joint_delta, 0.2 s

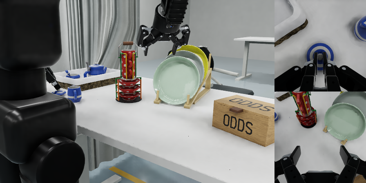R joints 72 -55 -14 107 79 -13 3, 355 -156 204, 41 50 -76, 77 -63 0, 86. L joints 4 46 -61 -89 -37 26 13, 279 314 41, 42 -27 -87, -54 -84 0, 12. Camera -315 -654 304, 73 64 -26, 66 -75 0

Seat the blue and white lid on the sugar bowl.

R500500500500500500500501 L505549461443462542505488
